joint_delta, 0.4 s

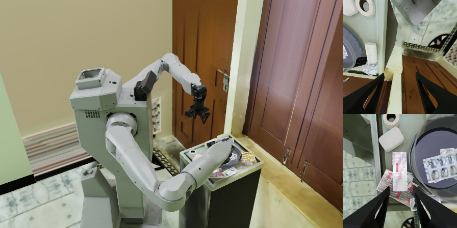R joints -86 -56 90 109 -21 -20 79, 494 -129 53, -19 34 -92, 86 50 0, 54. L joints 101 64 -94 -129 3 18 92, 417 194 127, 5 4 -100, -69 72 -1, 73. Torso joints -502. Base. Head -6 47. Camera 306 -1476 1309, -3 82 -56, 100 4 0

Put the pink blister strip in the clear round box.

R506500504499503503495501 L500500500500500500500499 B500500500
